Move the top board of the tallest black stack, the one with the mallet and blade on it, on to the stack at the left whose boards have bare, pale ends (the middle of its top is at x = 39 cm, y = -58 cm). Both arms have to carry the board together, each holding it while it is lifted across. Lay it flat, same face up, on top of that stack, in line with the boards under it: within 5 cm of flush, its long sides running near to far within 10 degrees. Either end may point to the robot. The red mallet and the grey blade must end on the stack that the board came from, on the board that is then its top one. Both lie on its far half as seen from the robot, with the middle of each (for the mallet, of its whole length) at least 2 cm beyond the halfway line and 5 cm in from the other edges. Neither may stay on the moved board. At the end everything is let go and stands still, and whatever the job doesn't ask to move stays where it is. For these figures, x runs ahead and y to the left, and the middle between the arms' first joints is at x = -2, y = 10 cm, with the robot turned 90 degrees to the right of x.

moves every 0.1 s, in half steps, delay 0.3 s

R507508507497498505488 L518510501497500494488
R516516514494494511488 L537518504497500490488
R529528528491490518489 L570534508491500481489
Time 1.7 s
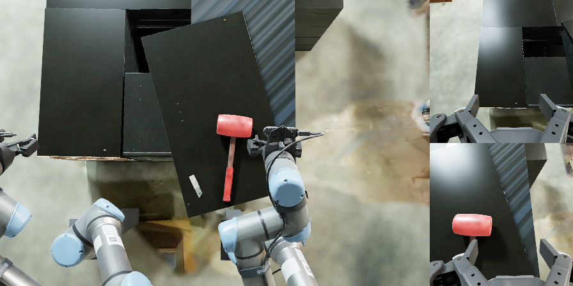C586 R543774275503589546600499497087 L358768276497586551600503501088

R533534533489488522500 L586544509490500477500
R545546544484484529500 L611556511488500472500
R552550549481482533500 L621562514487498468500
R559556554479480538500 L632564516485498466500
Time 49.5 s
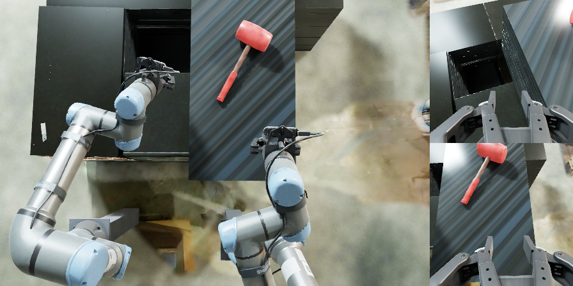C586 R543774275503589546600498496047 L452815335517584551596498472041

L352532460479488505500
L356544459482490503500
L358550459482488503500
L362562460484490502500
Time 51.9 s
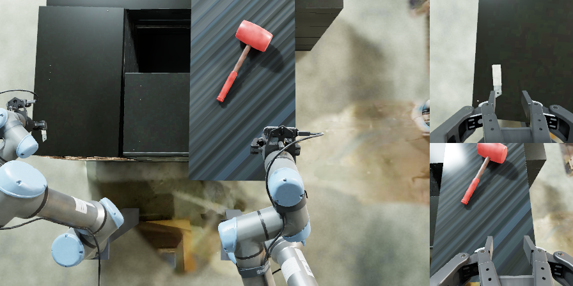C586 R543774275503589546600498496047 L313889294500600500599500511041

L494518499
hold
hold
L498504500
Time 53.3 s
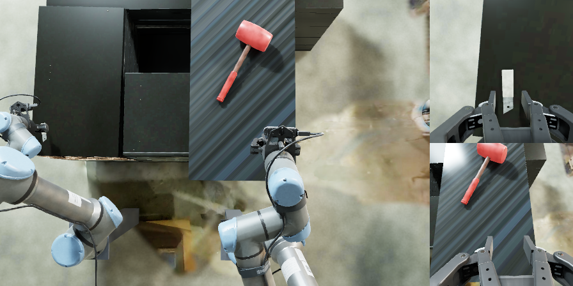C586 R543774275503589546600498496047 L308902293500600500599500512041

L500508500500498500500
L500508500
L500508500
L500506498
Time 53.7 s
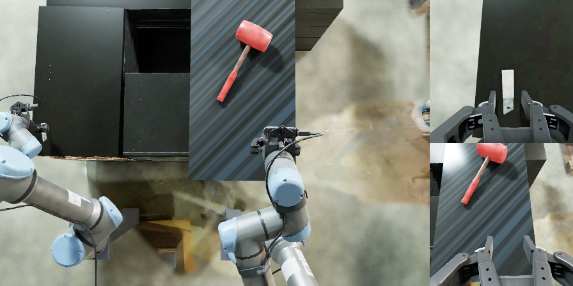C586 R543774275503589546600498496047 L308903293500600500599500512041

L500506498
L500506498
L502508498
L502508498
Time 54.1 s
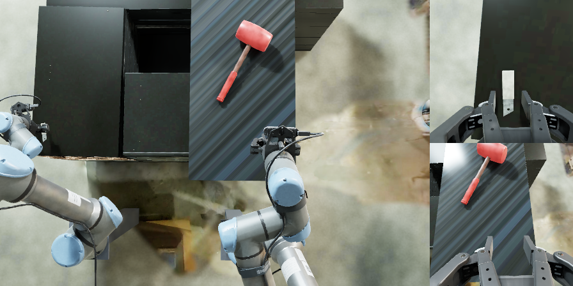C586 R543774275503589546600498496047 L308904293500600500599500513041

L502508498500498498500
L502508498
L500508500
L500506500
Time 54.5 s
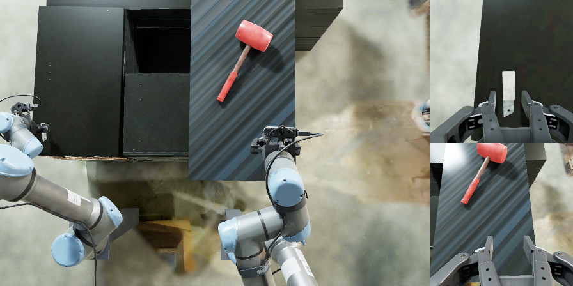C586 R543774275503589546600498496047 L308905293500600500599500513041

L498506500
L500506500
L500506498
L500506500
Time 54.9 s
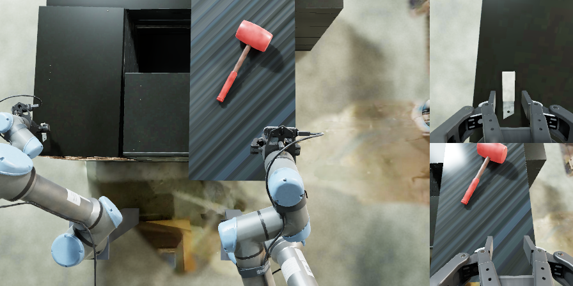C586 R543774275503589546600498496047 L308906293500600500599500514041

L500506500
L500506500
L500504500
hold
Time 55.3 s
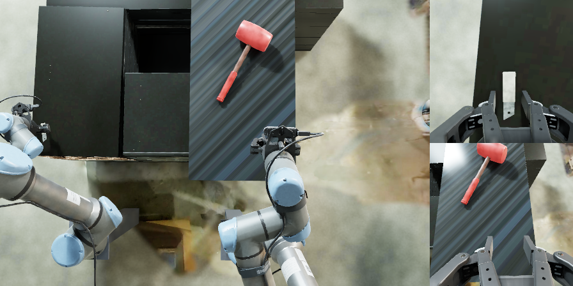C586 R543774275503589546600498496047 L308907293500600500599500514041

L500504500
L500506500
L500506500
L500504500
L500500500
hold
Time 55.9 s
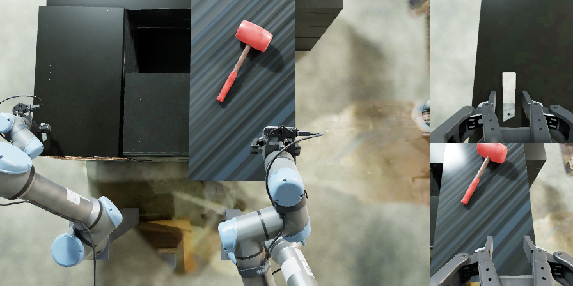C586 R543774275503589546600498496047 L308908293500600500599500514041

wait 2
L500500500500500500460
L500500500500500500460
L500500500500500500460
L504496497500500498475
L502496498500500498483
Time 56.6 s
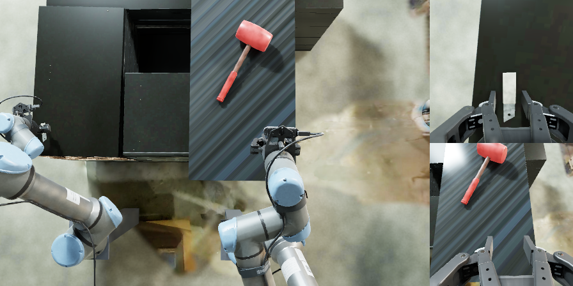C586 R543774275503589546600498496047 L308908293500600500599500514033

L504496497500500498483
L500496498500500500483
hold
hold
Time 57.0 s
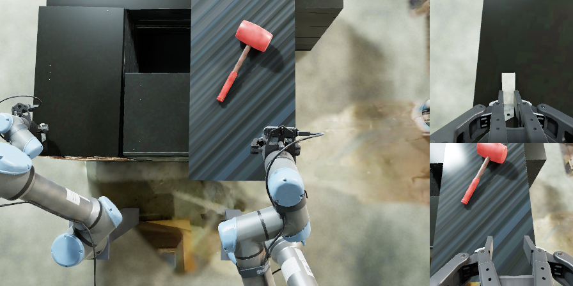C586 R543774275503589546600498496047 L308907292501600500599499514017

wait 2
L500488500
L500480500
L504462499
L506454499
L506444501
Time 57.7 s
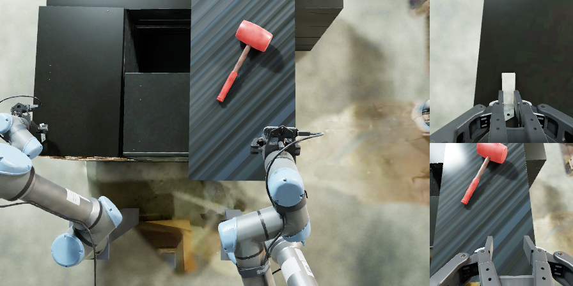C586 R543774275503589546600498496047 L308906292501600500599499514017

L506444501
L504464501
L500482500
L500500500
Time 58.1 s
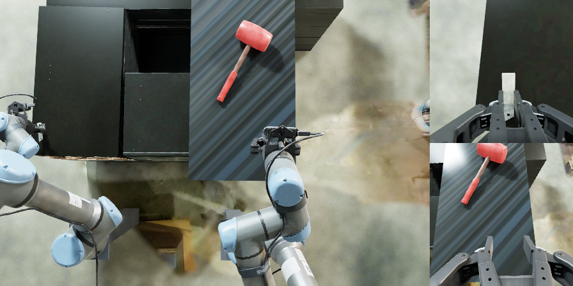C586 R543774275503589546600498496047 L309897292501600500599499514017

hold
L515474504
L528450508
L551414517
L564398519500502500490
